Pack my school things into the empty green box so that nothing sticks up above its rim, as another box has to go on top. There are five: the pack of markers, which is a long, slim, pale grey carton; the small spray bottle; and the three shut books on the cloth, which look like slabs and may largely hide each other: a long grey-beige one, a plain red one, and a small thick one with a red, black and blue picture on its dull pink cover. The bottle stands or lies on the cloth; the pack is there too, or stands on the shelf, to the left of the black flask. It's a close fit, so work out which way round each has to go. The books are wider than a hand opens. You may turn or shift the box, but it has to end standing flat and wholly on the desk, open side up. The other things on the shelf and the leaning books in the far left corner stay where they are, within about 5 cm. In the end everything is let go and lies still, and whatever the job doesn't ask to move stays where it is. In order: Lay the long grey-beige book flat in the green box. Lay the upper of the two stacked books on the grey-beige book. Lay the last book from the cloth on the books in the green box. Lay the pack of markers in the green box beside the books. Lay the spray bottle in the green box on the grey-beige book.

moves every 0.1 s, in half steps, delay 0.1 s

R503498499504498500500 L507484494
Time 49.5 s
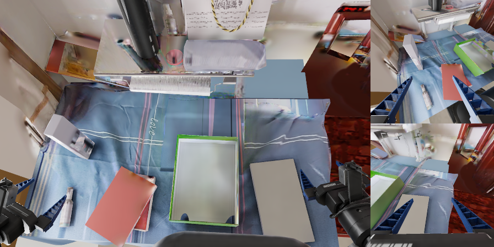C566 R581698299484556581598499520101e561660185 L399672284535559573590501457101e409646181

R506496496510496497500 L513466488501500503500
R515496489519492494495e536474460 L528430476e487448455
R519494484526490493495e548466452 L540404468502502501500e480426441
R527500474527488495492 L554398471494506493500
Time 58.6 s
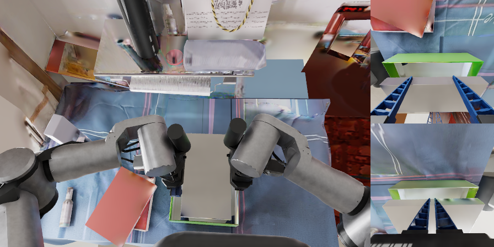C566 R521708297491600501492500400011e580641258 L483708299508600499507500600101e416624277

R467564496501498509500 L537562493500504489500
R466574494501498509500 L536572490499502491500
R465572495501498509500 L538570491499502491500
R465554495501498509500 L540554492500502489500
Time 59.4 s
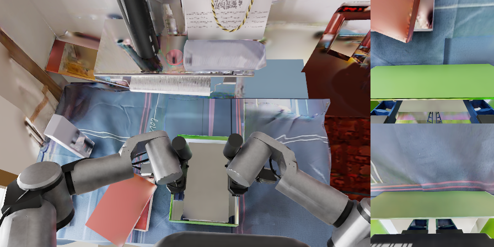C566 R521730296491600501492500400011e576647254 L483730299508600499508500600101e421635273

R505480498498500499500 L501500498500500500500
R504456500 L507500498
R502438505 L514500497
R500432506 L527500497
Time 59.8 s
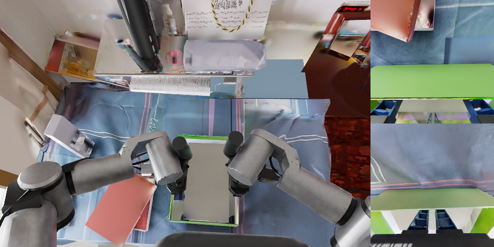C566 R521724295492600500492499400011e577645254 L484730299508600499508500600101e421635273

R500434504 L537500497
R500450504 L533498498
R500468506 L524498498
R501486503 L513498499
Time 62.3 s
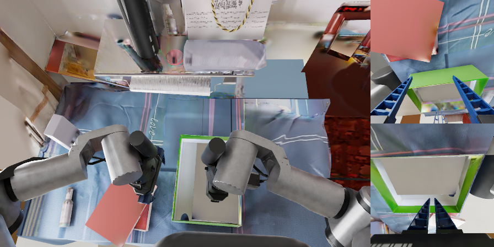C566 R500708289479598503491501400011e573644258 L462710294510599498526499597101e398621265

R390504456500498517500 L361516477499514502500
R394510458500498517500 L362516475499516504500e441464430
R396514458501498515500 L361516473499516504500e451466432
R415528464500498511500 L370516476497512501500
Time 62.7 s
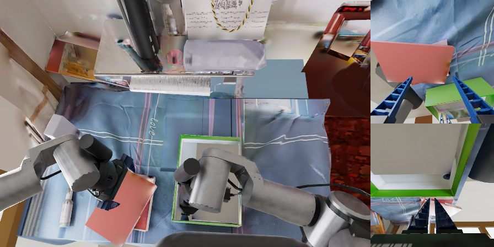C566 R477709282467594504492501400011e563649257 L435713290511599497540499592101e385613253

R432538470500498506500 L376514476497510503500
R461536479 L412508484499506504500
R476526484 L440506488499504504500
R489516494 L472502494
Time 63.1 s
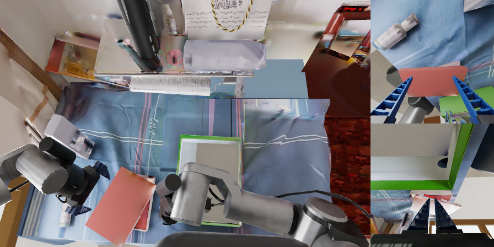C566 R465714277463593504492501400011e555652254 L416715286510599496548499588101e379607245

R495508496 L482500495
R499504497 L493500497
L493500497
L493500497
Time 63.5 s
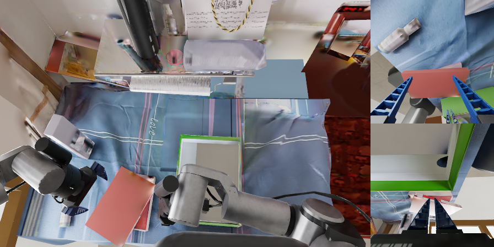C566 R465716277463593504492501400011e553652254 L414715286510599495548499588101e379607244

L491500496
L493500497
L494500498
hold
hold
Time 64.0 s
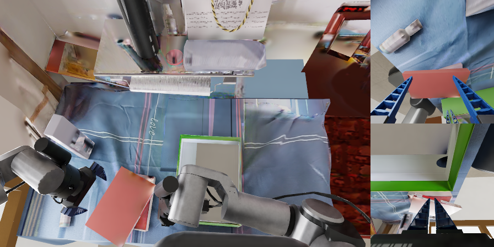C566 R465716276463593504492501400011e553653254 L413715286509599495548500588101e379607244

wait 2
R500504500 L501512498
R500508500 L501522498
R501516498 L506542496
R501522498 L506554496
R501526498e506494507 L516540485499494497500
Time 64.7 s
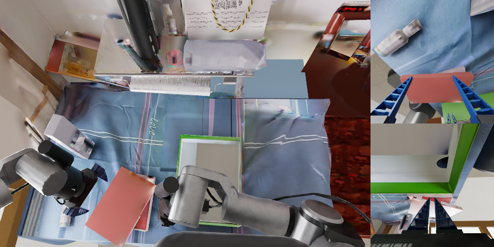C566 R464718276463593504493501400011e553653253 L413721286509600495548500588101e380610244

R501526498e505492510 L524518477501488498500
R504526501 L534506468500478500500
R504526501 L536502460498470499500
R502518501 L538502461501470498500
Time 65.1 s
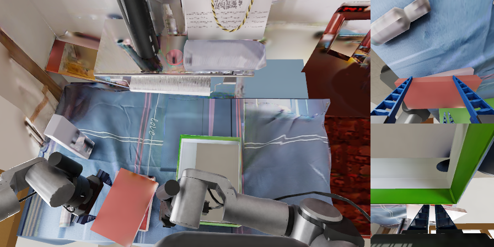C566 R464723276463593504493501400011e553652254 L418725281509599496535500594101e380613243

R501510498 L540502464501470498500
L541500466498472499500
Re506490513 L539500472498476499500
R497498501499500502500e506488517 L532500484501486496500
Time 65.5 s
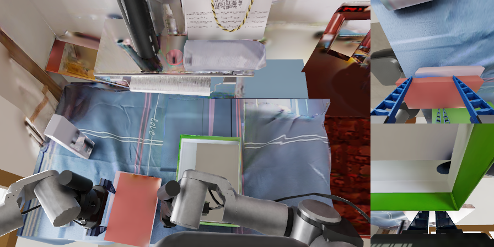C566 R464725276463593503492501400011e553653253 L424725274509600498513500599101e379613240

R498496506 L525500490501494496500e500514489
R493496502501500503500 L521500495500496496500e501514492
R488494498500500504500 L522498498
R484492496 L526498499500500494500
